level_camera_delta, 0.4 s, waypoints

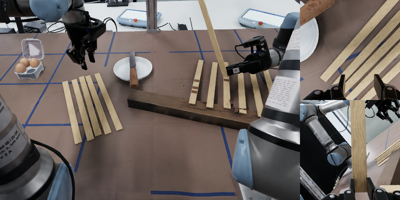R 257 452 569, -89 -6 -44, -38 61 69, 23. L -248 451 642, 0 100 1, -42 0 -91, 46. Camera 601, -2 71 70, 100 3 0

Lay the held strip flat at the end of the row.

R470518502518509454477 L500500500500500500501
